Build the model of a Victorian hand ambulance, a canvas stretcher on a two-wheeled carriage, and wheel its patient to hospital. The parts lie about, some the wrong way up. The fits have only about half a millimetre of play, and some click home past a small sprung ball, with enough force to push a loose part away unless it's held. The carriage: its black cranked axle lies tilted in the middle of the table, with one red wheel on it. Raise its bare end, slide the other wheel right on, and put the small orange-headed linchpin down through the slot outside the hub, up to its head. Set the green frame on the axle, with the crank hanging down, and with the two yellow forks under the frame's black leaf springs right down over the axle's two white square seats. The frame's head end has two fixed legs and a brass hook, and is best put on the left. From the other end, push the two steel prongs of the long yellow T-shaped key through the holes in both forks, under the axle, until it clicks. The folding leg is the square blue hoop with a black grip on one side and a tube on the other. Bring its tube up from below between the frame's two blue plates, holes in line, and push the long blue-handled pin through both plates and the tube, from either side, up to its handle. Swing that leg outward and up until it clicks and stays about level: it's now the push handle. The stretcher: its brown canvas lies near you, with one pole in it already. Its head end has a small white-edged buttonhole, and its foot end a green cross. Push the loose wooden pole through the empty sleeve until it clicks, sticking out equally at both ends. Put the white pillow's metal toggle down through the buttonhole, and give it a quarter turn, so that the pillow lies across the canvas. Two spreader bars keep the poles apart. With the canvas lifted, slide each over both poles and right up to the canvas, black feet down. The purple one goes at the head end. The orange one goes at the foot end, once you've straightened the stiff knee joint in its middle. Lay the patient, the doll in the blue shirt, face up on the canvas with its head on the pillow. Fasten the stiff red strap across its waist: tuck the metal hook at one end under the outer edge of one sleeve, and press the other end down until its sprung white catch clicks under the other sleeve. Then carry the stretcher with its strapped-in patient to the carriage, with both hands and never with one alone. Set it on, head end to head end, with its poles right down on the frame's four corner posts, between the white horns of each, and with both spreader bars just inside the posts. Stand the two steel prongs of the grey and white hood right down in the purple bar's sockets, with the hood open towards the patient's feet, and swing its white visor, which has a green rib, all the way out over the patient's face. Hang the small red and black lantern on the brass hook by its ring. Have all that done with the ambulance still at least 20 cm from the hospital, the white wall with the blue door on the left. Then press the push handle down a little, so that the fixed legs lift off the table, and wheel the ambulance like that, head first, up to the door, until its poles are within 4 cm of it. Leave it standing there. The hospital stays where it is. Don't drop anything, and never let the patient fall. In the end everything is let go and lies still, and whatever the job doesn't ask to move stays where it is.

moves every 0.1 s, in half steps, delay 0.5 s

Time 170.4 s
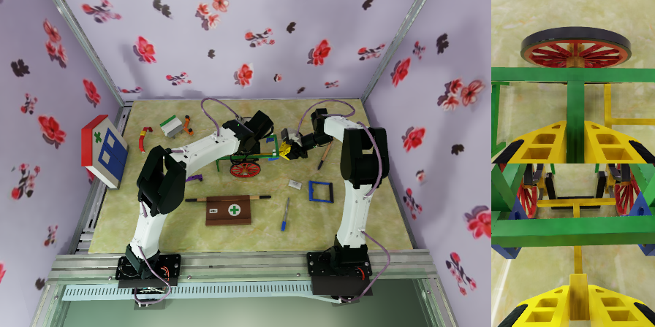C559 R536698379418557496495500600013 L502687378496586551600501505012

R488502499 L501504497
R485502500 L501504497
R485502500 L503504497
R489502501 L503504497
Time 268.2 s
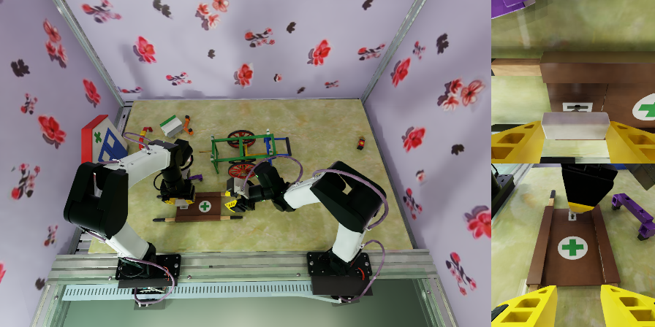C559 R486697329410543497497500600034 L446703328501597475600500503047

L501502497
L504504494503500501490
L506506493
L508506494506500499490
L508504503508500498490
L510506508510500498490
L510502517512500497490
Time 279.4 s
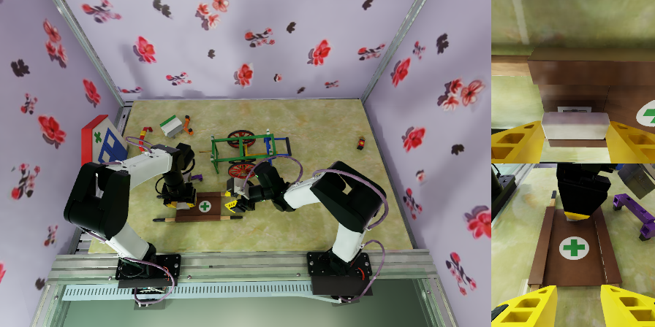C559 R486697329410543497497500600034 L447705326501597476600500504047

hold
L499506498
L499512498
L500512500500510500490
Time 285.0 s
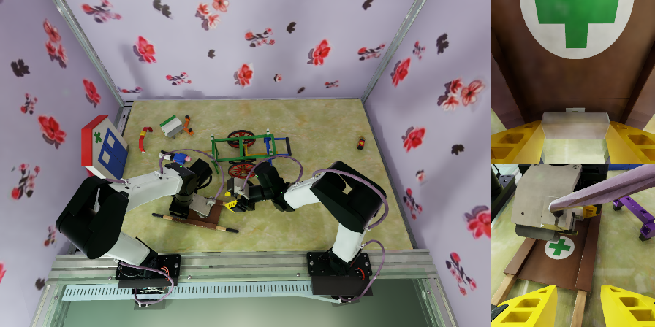C559 R486697329410543497497500600034 L447708326476597505478500402056

hold
hold
L506476499
L513450499
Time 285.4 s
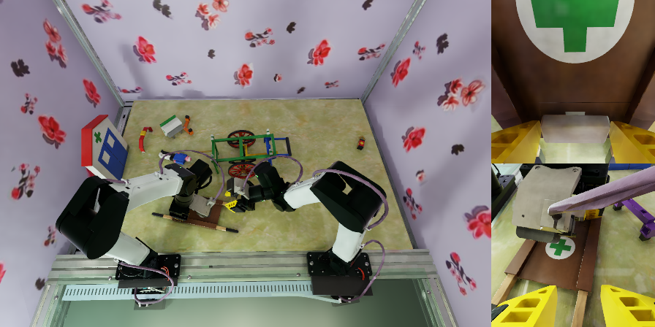C559 R486697329410543497497500600034 L447708326476597505477500403053

L508428503505486496500
L500408509507472492500
L477408513510446484500
L457416511509428481500
L446422512509416476500
L449422515510412473500
L456420518513410470500
L458420519512410468500
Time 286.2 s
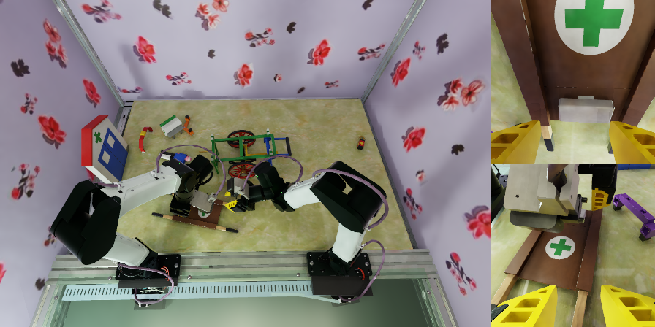C559 R486697329410543497497500600034 L447698330480598509489507401053

R484502503499510487500 L460420518514410467500
R468502506497518475500 L462420518515410466500
R446500512497530460500 L463418519515410466500
R433492522497538451500 L464418521516410464500
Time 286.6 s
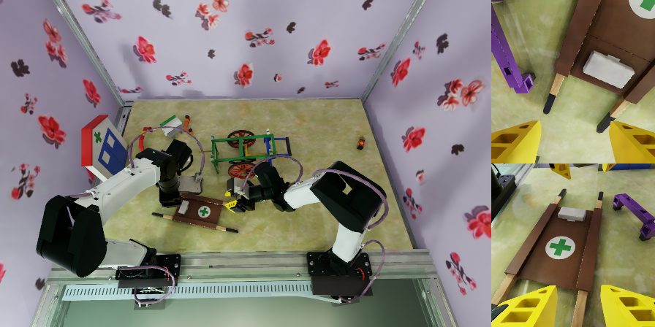C559 R486697329410543497497500600034 L439690334487599509527512405053

R448496526497540451500 L466418522517412466500
R470508525493540452500 L467420520517414466500
R500526520491532462500 L478430515515428471500
R515534513492522473500 L484438512512440474500
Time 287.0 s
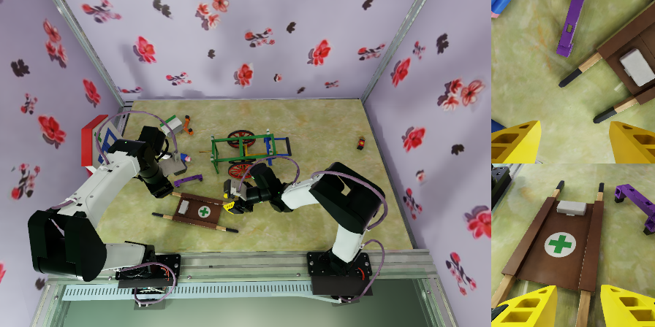C559 R479698328415553501502501600034 L429680339496599514571513431053

R517536508493514481500 L497452503510460482500
R511528504496508486500 L502460499507476486500
R504522505498506490500 L505466497507486490500
R500518504497504495500 L504466498507490492500
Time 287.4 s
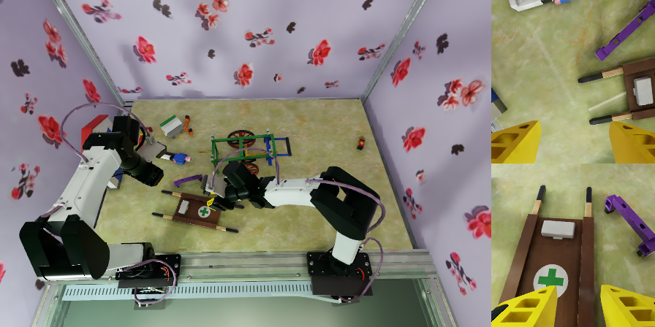C559 R471694331424564512515499599034 L423674343501598521592507461053

R497512503 L504466498506490495500
R495502503 L502466499506492495500
R492494502 L502472499506494495500
R494494501 L502482499505496496500
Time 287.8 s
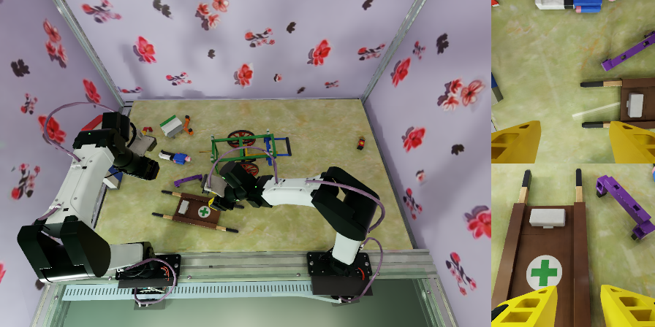C559 R474698331430570514520500598034 L422672343504597522596503473053

R496498500 L503494497
hold
hold
hold
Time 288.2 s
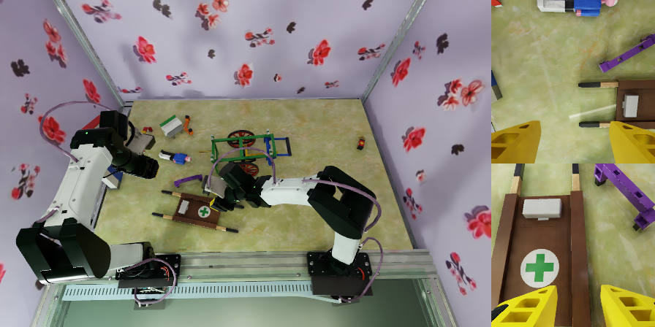C559 R474699332431571515521501598034 L422668344504597525597502476053

hold
hold
hold
hold
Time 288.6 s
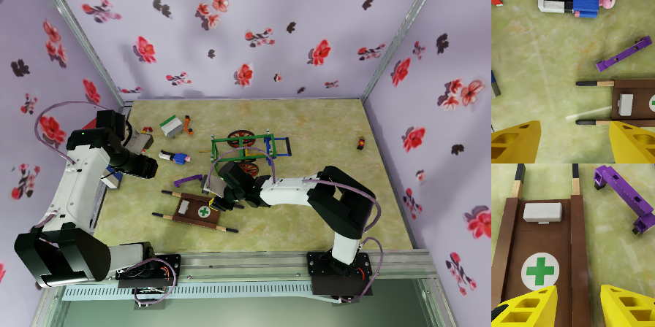C559 R473699332431571514521501598034 L423668343506597524597500478053

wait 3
R480510505
R465520510
R455524512
R459518512
R465508514504500505500
R469504514504500505500
R474502514504500505500
R478502510504502505500
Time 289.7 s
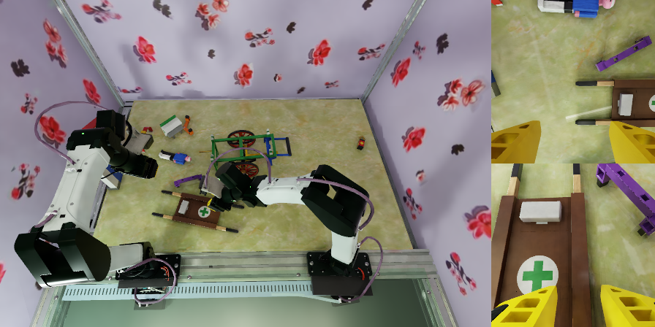C559 R469703332432573513520502598034 L423668343506597524597500478053

R480504509
R480504509
R480504509
R484502509
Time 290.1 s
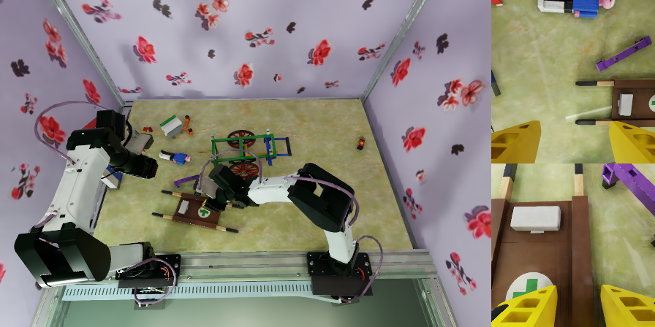C559 R465706333432572512520502598034 L423668343506597524597500478053

R490504507
R494504505
R497504503
R499504503
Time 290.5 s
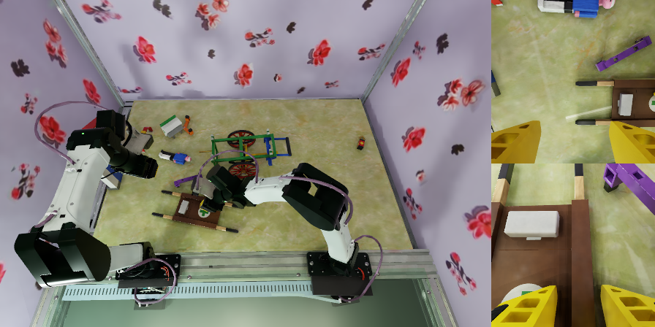C559 R463707334431572513520501598034 L423668343506597524597500478053

R499504503
R499504503
R499504503
hold
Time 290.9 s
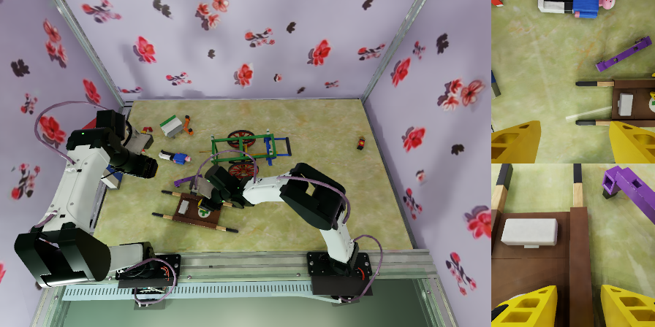C559 R462707334431571513520501598034 L423668343506597525597500478053

hold
hold
hold
R503504501
R503502501
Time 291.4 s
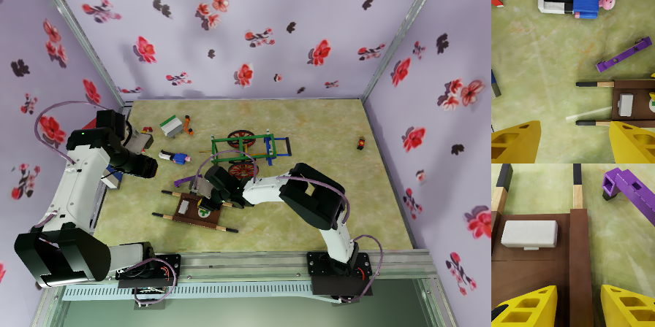C559 R461707334430570514520501598034 L423668343506597525597500478053

R503502501499500498465
R502504499499500498465
R504504500499500498484
R504504498499498498484
R504504498499498498484
R504502498
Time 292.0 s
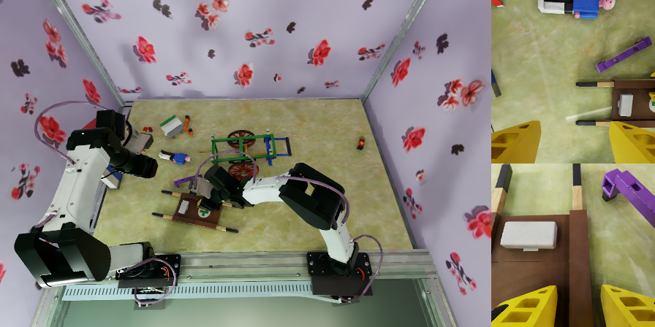C559 R461707335430570514520500598016 L423668343506597525597500478053

R504504498
R504504498
R504504500
R504504500
R504504498
R503502497
R503504497
R504504498
R503502497
R503502497
R503502497
R504502498
R505476497
R505450497
R530420497499504498490
R552392498500508500490
R580360511503516505490
R596336531506524513490
R608330552507530515490
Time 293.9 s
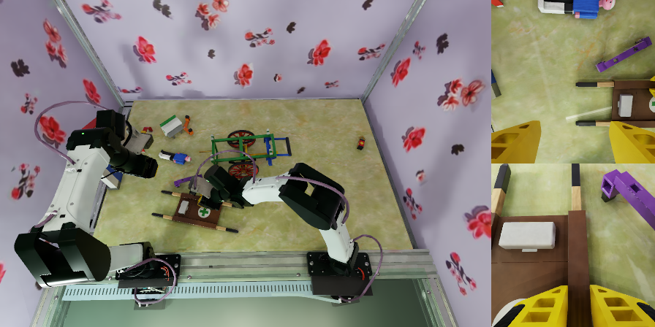C559 R461706335431571514520500598017 L423668343506597525597500478053

R613340558507534515490
R615358564505534511490
R618372565504534509490
R616382579504536509490
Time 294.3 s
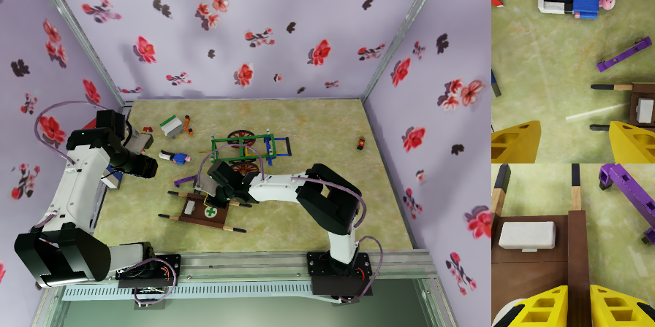C559 R472695334436576514523501597017 L423668343506597525597500478053

R608374591509536514490
R597374610512536516490
R603384629514542516490
R596408641515542513490
